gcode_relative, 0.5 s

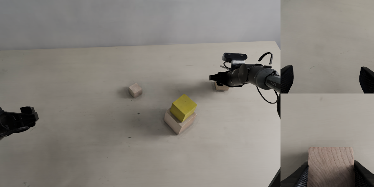R 480 -358 50, 49 -6 -87, -11 -99 0, 49. L 261 356 218, 68 14 -72, 21 -98 0, 86. Camera 5 9 726, 53 -2 -85, -3 -100 0

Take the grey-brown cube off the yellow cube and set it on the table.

T1 G91 G1 X-3.0 Y0.6 Z-11.7 A0.0 B-0.2 C-0.1 S6.6
T2 G91 G1 X0.0 Y0.0 Z0.0 A0.0 B0.0 C0.0 S85.6
